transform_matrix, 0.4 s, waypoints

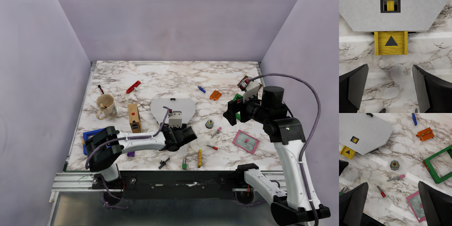R 232 -225 290, 72 40 -56, 49 -87 0, 82. L 211 20 67, 71 -2 -71, -2 -100 1, 71. Camera -162 46 951, 50 -1 -87, -1 -100 1
right matrix: 0.490 0.486 0.723 0.232 0.272 -0.874 0.403 -0.225 0.828 0.000 -0.561 0.290; gripper: 0.082
left matrix: 0.705 -0.018 0.709 0.211 -0.005 -1.000 -0.020 0.020 0.709 0.011 -0.705 0.067; gripper: 0.071

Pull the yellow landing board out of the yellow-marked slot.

right matrix: 0.490 0.487 0.723 0.232 0.272 -0.874 0.403 -0.225 0.828 -0.001 -0.560 0.290
left matrix: 0.711 -0.012 0.704 0.217 0.005 -1.000 -0.022 0.018 0.704 0.020 -0.710 0.060; gripper: 0.072
